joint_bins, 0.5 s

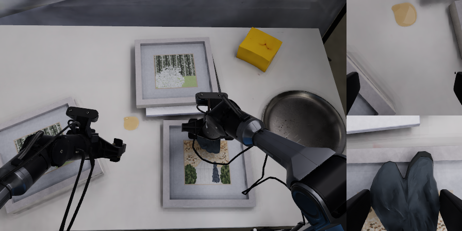R joints 38 102 -59 -10 43 43, 310 -147 64, 21 -1 -98, -7 -100 -1, 74. L joints -27 80 -41 -18 31 5, 267 141 114, 34 -32 -88, -30 -93 22, 100. Camera 1 3 860, 42 -6 -91, -5 -100 4

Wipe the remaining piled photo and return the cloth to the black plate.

159 150 96 126 143 154 157 128 128 128 128 128 128 255
